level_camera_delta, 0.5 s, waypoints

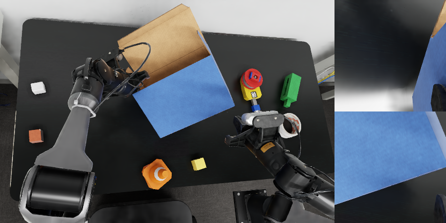R 350 596 143, -14 72 68, 98 0 21, 0. L 84 714 257, 53 82 22, 76 -57 32, 3. Camera 850, 24 94 25, 97 -25 0

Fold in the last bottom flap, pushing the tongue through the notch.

R497500499501499502500 L494450569543511505497
